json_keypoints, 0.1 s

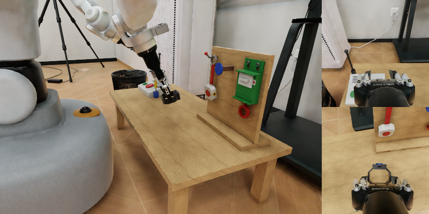R 477 -87 318, 41 -6 -91, -19 -98 -2, 66. L 537 227 408, 82 2 -58, 3 -100 0, 54. Camera 162 -740 559, 37 85 -36, 92 -40 0
{"right": {"points": [427.3, -79.1, 427.5, 484.8, -44.7, 319.1, 468.3, -128.7, 317.5]}, "left": {"points": [439.5, 223.7, 476.9, 538.5, 189.8, 407.5, 536.4, 263.4, 407.7]}}

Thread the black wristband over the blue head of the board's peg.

{"right": {"points": [403.9, -103.6, 442.5, 481.4, -75.9, 347.5, 470.0, -149.4, 345.9]}, "left": {"points": [439.4, 224.0, 476.7, 538.6, 189.6, 407.5, 536.4, 264.2, 407.7]}}
